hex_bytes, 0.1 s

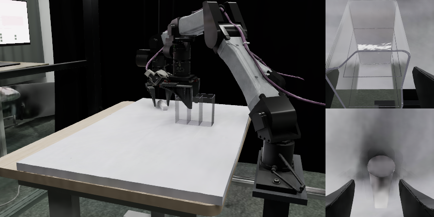R -6 302 1304, 1 100 0, 97 -1 23, 52. L 99 247 1082, 1 100 0, 32 0 95, 87. Camera 320, 0 24 97, 100 -1 0

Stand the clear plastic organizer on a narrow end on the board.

8037FC7FE8008008006617FB802807800800800000
